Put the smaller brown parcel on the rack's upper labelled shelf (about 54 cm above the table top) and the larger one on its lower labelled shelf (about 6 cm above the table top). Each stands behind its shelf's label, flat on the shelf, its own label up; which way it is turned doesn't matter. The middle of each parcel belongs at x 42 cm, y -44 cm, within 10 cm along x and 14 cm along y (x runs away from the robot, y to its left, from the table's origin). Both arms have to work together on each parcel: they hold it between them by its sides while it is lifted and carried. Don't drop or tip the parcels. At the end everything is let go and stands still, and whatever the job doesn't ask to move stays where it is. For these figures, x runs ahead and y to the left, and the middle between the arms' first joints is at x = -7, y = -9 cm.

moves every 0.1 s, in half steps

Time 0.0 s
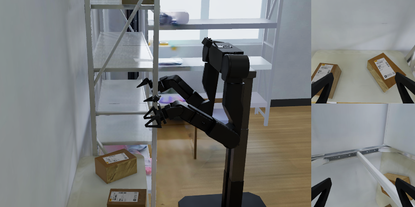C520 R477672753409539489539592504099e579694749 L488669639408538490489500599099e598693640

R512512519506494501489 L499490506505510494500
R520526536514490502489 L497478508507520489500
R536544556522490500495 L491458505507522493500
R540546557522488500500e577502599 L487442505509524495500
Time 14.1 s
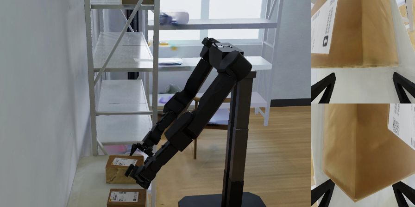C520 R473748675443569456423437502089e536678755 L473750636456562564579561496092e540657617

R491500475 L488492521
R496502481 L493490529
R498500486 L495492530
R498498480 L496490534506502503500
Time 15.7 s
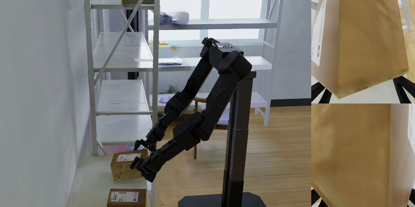C520 R478742676442571460422437501089e538679760 L479742640455564562579561494092e549651600

R505486492 L501492528508502501500
R505486489496496504500 L501492524508502501500
R505488491496496502500 L501492524508502501500
R505486491 L499492524508500501500
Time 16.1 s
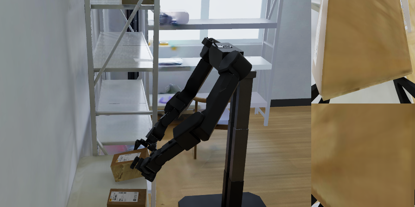C520 R478742676442571459423437501089e538679761 L479742641455563563579561495092e549651600

R505488489 L502494522506500501500
R506490487 L502494522
R506492485 L502496520
R506492485 L500496518
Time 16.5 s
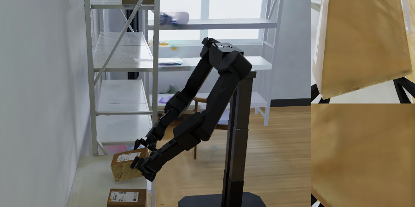C520 R478742677442571459423437500089e538679762 L479742641454563563579561496092e550651600

R506492485 L500496518
R506492485 L500496518
R506492485 L500496518
R506492485 L500496518
R506492485 L500496518
R506492485 L500496518
R506492485 L500496518
R506492485 L500496518
R521488492 L517492528
R537486496 L534490538506502501500
R558486507496494500500 L557488551508504501500
R569486510496492500500 L568490560508504499500
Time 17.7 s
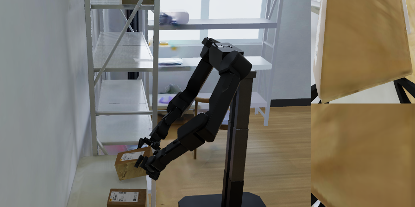C520 R485741680442571459423437500089e542681767 L486742644453563562579562497092e555651596

R582486523496492502500 L584490574510504499500
R593488531496492502500 L596490579512504501500
R606490538494492501500 L609490589512506499500
R610488541494490501500 L612488591510506499500
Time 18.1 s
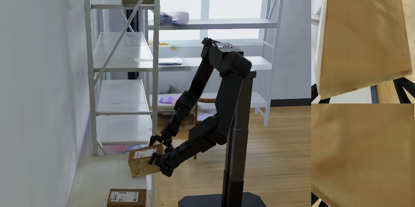C520 R500741688443571458422437498089e551684779 L502742653452562562579561499092e563653592

R609486547496490502500 L612484595512504501500
R609484547496490502500 L614484597512504501500e555530496
R609486551496490500500 L613482601510504499500
R605482554496490500500 L609478603512502499500
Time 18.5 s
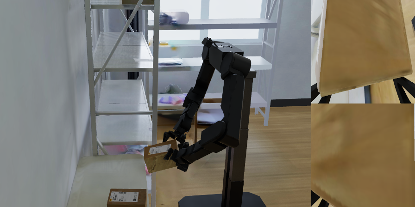C520 R522741704445571455423437494089e564682798 L525742668451561563579562502092e575659591

R596476557494490501500 L601472606512504501500
R598480561494488501500 L598474610512502501500
R592484573496488500500 L597476622512502499500
R586486580498488498500 L592476629514502498500
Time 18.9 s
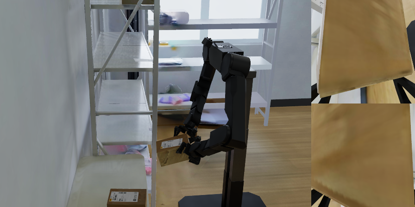C520 R538739717447570451423436492089e573676812 L541741681449560562578562504092e581664593

R569482588500488500500 L577470638514500502500e533566560
R560480591498488500500 L567468640514498502500e534570570
R543478601498488500500 L556468649516498500500
R529474602498488502500 L539464649514498502500
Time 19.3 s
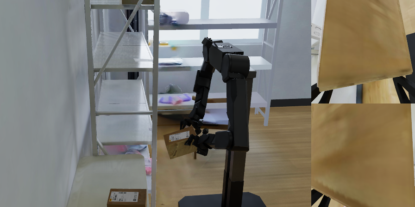C520 R549736741451570448424437486089e577659830 L554738706447558562578562509092e588678607

R509472602498488502500 L517460651514496504500
R502474603498486500500 L509460652514496502500
R485472601498488500500 L489460648512494503500
R471472599500488500500 L475458646512494503500
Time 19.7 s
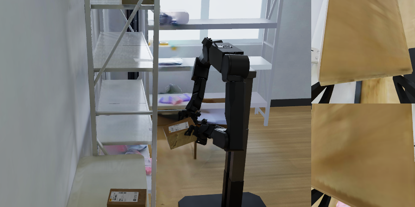C520 R546731764456570444426436479089e575639841 L555734731443556561577562516092e587688626

R455472592500488500500 L460458640512494503500
R442472586498486500500 L449458635509494505500e482528625
R427474578498486502500 L433460627509492505500e478518622
R419476571498488504500 L424462620509490505500
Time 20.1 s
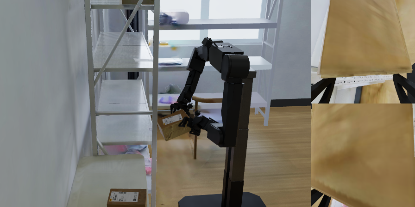C520 R534726785462571441428437471089e571625845 L546729753439553559576561523092e584693647

R411482558496488502500 L415468607508490505500
R400482547496488502500 L399470595505492507500
R383484523495488506500 L378474569505492509500
R377490500495488506500 L372480546503492508500
